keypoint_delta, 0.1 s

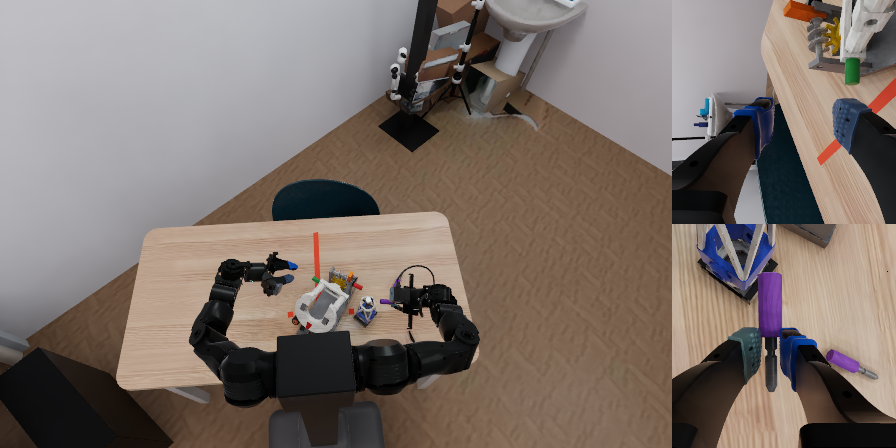R 174 1232 432, -58 79 22, 9 -20 98, 14. L -148 1145 498, 90 39 21, -29 88 -39, 41. Camera 1334, -1 86 51, 100 1 0

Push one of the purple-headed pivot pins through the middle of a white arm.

R485474523508493547511496518 L496502499499499501498508499
